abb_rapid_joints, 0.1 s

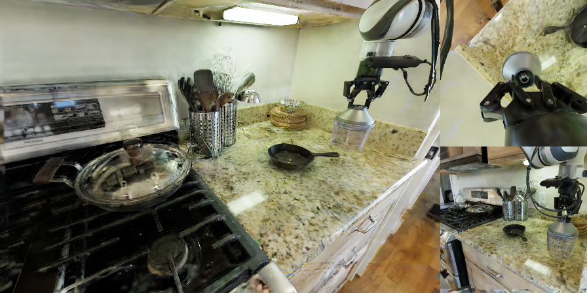R joints -30 21 2 -105 -1 125 8, 559 -302 169, -2 0 -100, 59 81 -1, 56. Camera 202 502 355, 78 -42 -46, -47 -88 -1
MoveAbsJ [-30.1,20.9,2.1,-104.8,-1.3,125.4,8.2], vmax, fine, tool0;
g_MoveTo 56.1;

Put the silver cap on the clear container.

MoveAbsJ [-30.5,20.5,2.3,-106.2,-1.0,127.6,6.8], vmax, fine, tool0;
g_MoveTo 15.5;
